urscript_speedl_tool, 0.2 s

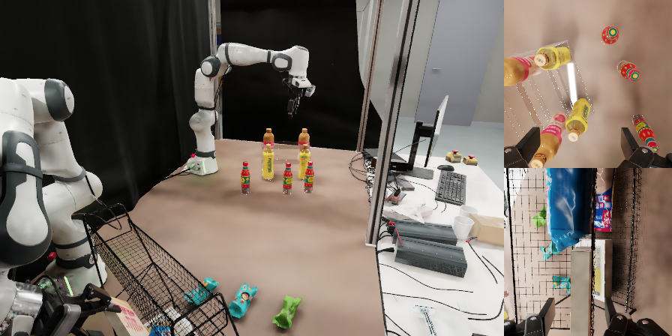R -325 590 509, 49 72 49, -52 70 -50, 58. L 215 396 1653, -8 99 9, -35 6 -93, 88. Camera 805, 0 39 92, 100 0 0

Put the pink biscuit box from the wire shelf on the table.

speedl(in_tool([0.000, -0.001, 0.011, 0.00, 0.00, 0.00]), a=5) # right
rq_move(87) # right
speedl(in_tool([0.000, 0.000, 0.000, 0.00, 0.00, 0.00]), a=5) # left
rq_move(1) # left
